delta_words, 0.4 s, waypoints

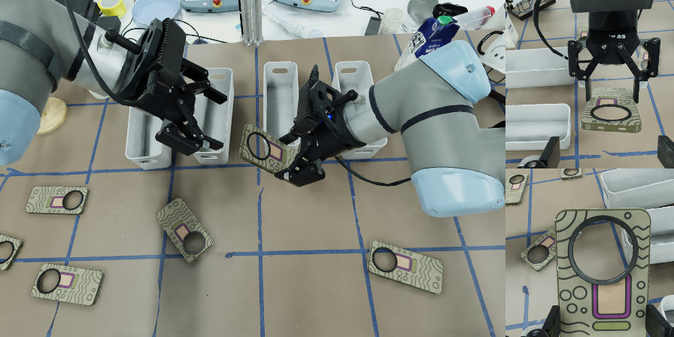R 31 489 244, -65 76 4, 13 7 99, 77. L -70 391 264, 68 73 0, -3 3 -100, 88. Camera 693, -4 91 42, 100 5 0

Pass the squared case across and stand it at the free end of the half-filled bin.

R left 2 up 19 away 13 tipaway 4 ccw 9 tipleft 5 close 39 L right 10 up 2 near 12 tipnear 2 ccw 3 tipright 2
